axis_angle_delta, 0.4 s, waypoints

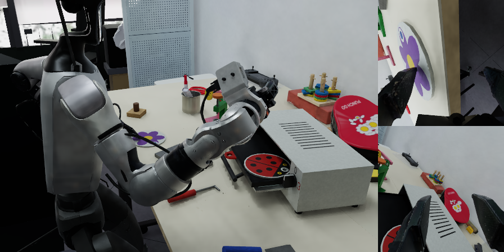R 356 -179 271, 69 72 5, 57 -58 59, 49. L 132 212 -21, 75 -10 -65, -64 9 -76, 83. Camera -17 -776 510, 30 85 -42, 94 -33 0

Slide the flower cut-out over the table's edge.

right position: 0.0 5.8 -1.2; rotation: 0.47 0.82 0.31 12.6; gripper: 5.0
left position: -2.5 -2.1 -0.3; rotation: 0.08 0.92 -0.39 1.7; gripper: 8.2
